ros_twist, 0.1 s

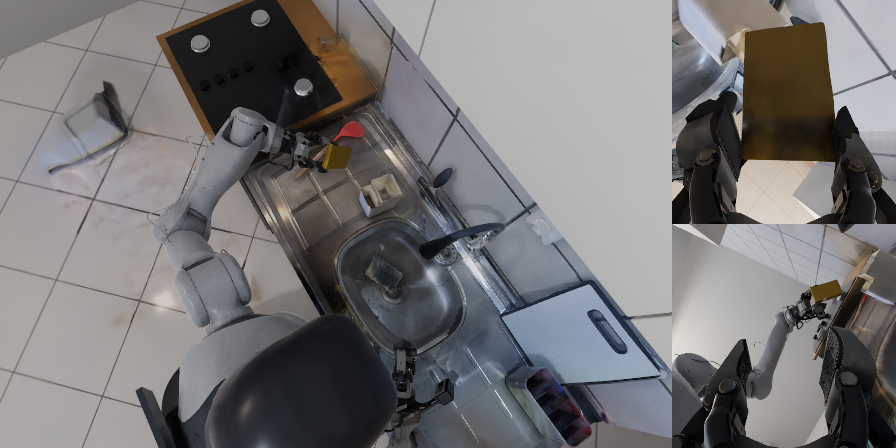R 297 -62 200, 46 81 35, 45 13 -88, 58. L 409 491 198, 73 -56 -39, 65 38 66, 67. Camera 153 25 1203, 16 26 -95, 86 -51 0

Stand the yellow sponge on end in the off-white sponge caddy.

right_twist: {linear: {x: 0.000, y: 0.000, z: 0.000}, angular: {x: 0.00, y: 0.00, z: 0.00}}
right_gripper: {position: 0.058}
left_twist: {linear: {x: 0.070, y: -0.095, z: -0.031}, angular: {x: -0.37, y: 0.98, z: 0.93}}
left_gripper: {position: 0.056}
